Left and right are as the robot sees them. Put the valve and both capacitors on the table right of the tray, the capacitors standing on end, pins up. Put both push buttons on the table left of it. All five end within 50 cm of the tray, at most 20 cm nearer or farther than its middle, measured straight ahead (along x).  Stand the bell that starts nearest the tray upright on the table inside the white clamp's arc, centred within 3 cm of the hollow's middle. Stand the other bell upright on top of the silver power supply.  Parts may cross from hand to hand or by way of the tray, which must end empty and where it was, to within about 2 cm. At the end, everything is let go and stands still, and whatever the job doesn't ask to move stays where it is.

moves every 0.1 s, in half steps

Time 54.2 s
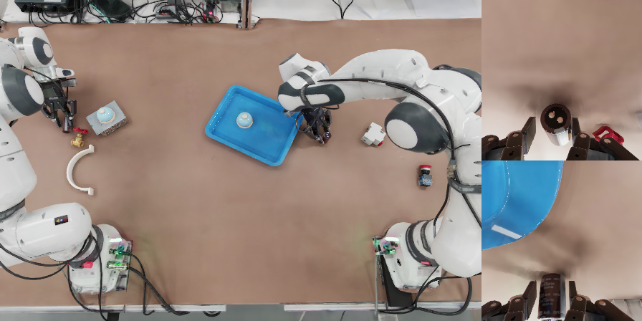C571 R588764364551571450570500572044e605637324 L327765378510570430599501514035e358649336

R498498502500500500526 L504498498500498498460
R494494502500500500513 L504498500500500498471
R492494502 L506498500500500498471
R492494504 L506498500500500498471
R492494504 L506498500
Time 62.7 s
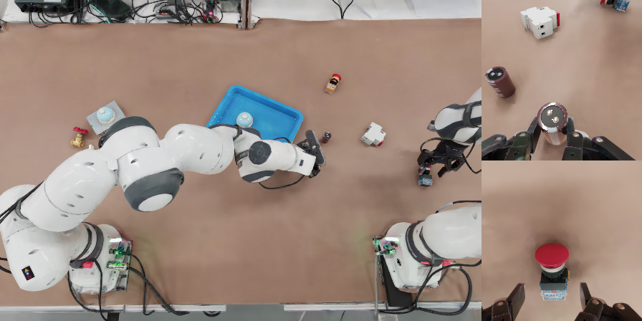C571 R677758325493591458599500484064e653600290 L577759339567572519528499404029e451651299

R496550482 L514522502
R494530488 L514512502
R492516494 L514506502
R492504496 L512506500
R492500498 L510506500
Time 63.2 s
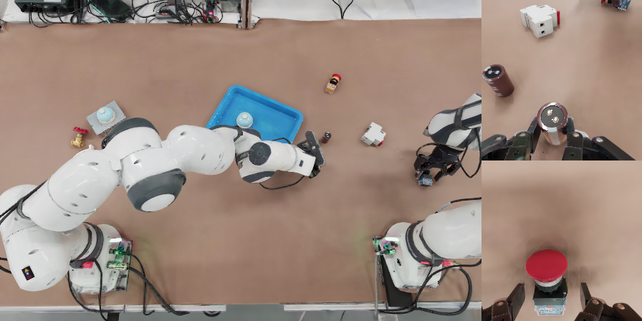C571 R677765323494590457599499484064e652603297 L578761339568571519528499404029e451654299

R494498500 L510508500
R494498500 L510508500
R494498498 L510506500
R494498496 L506506500
R494498496 L504506500
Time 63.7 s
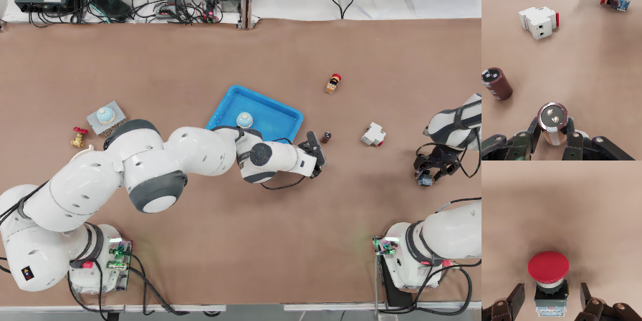C571 R677765324493590458599500485064e652603297 L579761339568570519527500404029e452655299

R496498496 L500506500
R496496496 L498506500
R498496498 L496506500
R498494500 L496506500
R500494500 L496506500
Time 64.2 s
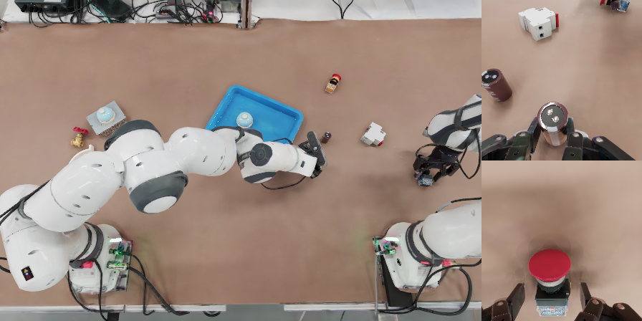C571 R676765323493590458599501485064e652603297 L580761339569570519527500404029e452655299

R500496500 L496506500
L496506500
L496506500
L496506500
L496506500
L496506500
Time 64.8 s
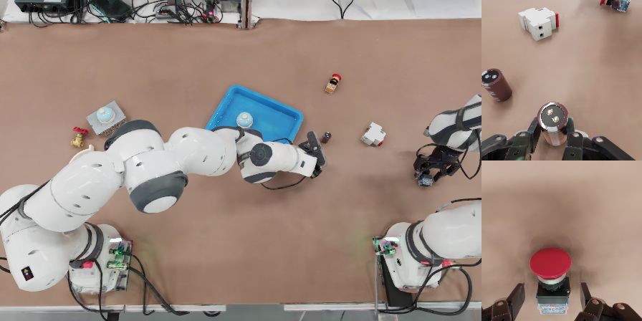C571 R676765323492591459599501484064e652602296 L580761339569570519527500404029e452655299

R500500500498500498460 L496500500500500502538
R500500500498500498460 L496496500500500502538
R502500500498500498460 L496496500500500502538
R502500500498500498460 L498490500500500500529
R502500500498500498464 L502480500500500500517
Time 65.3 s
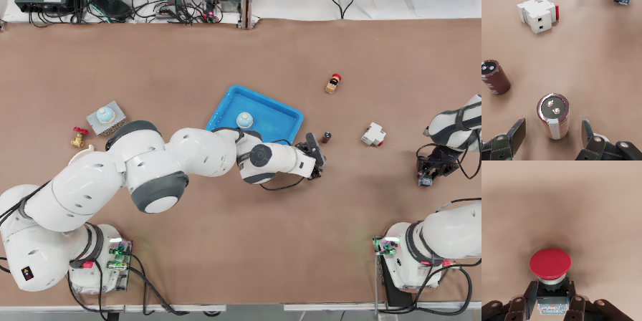C571 R676765323493591459599501484036e652602296 L578764339567571519527500404065e452656299

R502500500498500498464 L506474500502500498505
R502500500498500498464 L506470502
L506470502
R502482500 L502456500
R502462500 L496444498
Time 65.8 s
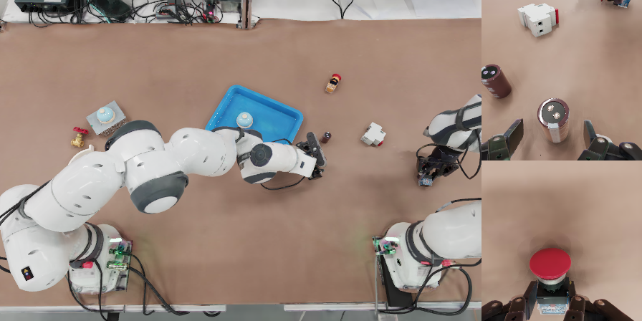C571 R676764323493590458599501485036e652602294 L579762339568571519527500404067e452654299

R480418512500504498490 L474406498498498502500
R458378524504510498490 L450378493496498504500
R420354541508518498490 L396378507488492514500
R389344551512522496490 L350390518482488522500
R359374558514528496490 L308430530476484530500
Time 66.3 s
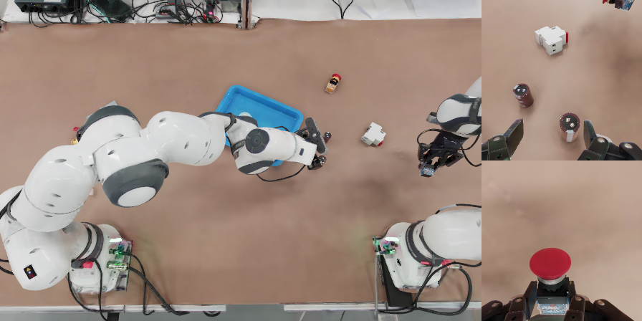C571 R668747327491590458597499477036e652598277 L574745342567572520530499404067e445640299

R337410564512532496490 L286464534472482534500
R319454564510536498490 L280492530472482534500
R313484562506536500490 L284504526474482532500
R313500564504536500490 L290506522476482528500
R315506574504538500490 L296504518476482528500
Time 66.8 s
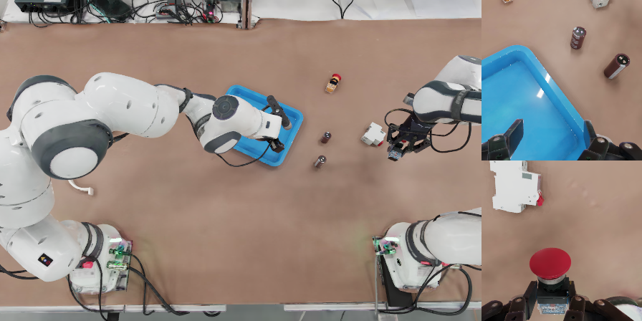C571 R632735339486594468590499456036e649597267 L534742354547587514545490411067e421620306

R317510578504538500490 L300500516478480526500
R317514580502538500490 L300496516480480526500
R313516578502536500490 L300492514482480524500
R309518576500536502490 L300492512482478524500
R305518572500536502490 L300492510484478522500
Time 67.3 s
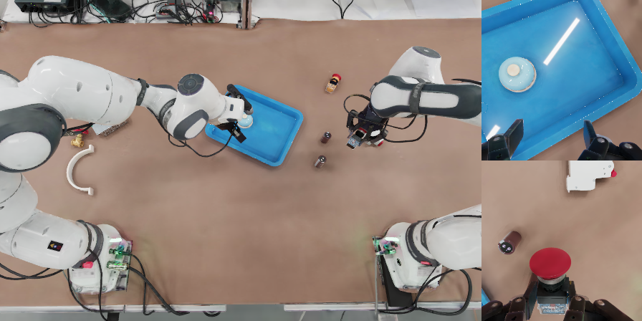C571 R598734349480595475578499437036e641597276 L498744361531595507559486420067e404611304

R303518568500538504490 L302492508486478522500
R301518566500538504490 L304492506486478522500
R299518562500536504490 L304490504486476522500
R297518558498536506490 L306490502488476520500
R295518556498536506490 L306490502490476520500
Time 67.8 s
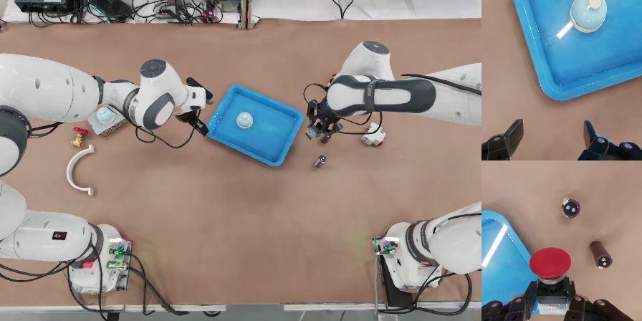C571 R563734358475595481562501422036e630601288 L462745365518598500572486432067e394605297

R293520552498536508490 L302492502490476518500
R291520550498536508490 L302492500490476518500
R289522544498536508490 L302492498490476518500
R290522542496536508490 L304492496490474516500
R290524538498534506490 L306492492490474516500
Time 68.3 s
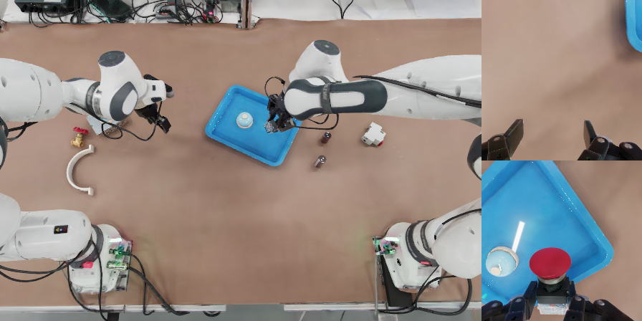C571 R527733362469594487544502410036e617609298 L425746367509599494584489446067e388601290

R292524536498534506490 L306494490492476516500
R292526534498532504490 L306492488492476516500
R294528532500532504490 L304490486492478518500
R294532532500532504490 L302490484492478518500
R294538530500532504490 L302488484490478518500
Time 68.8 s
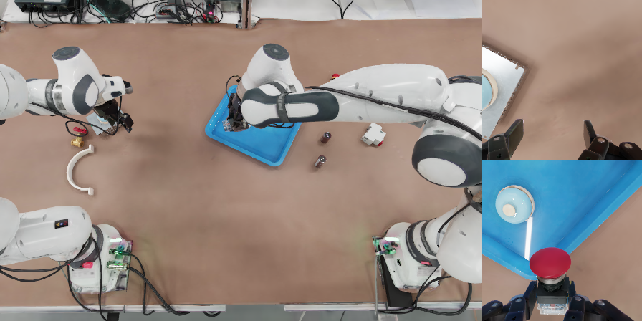C571 R490733363463592492524501403036e600623303 L390747366504599488593492463067e382600288

R298558524500532506490 L302490482490476516500
R302578520500530504490 L304490482490476516500
R320600516500528504490 L312496486490478514500
R334614514500524502490 L320502488490478514500
R374604517502518502490 L356510492490484512500
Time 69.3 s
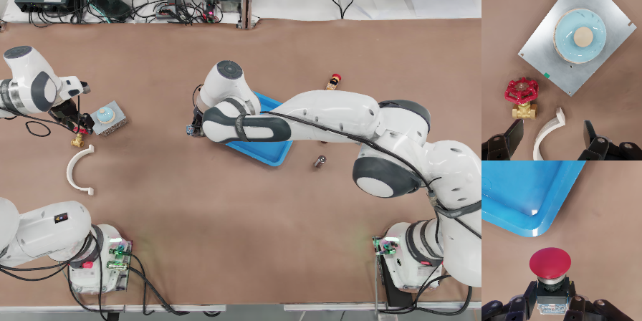C571 R458743362458591497506499400036e582645305 L355746363500599483598497481067e375601288

R406586519502512502490 L388516497490488510500
R444558519504506500490 L434516501492496508500
R472532520 L464512504494500506500
R488518516 L480508504494502506500
R494512510 L484502504496502506500
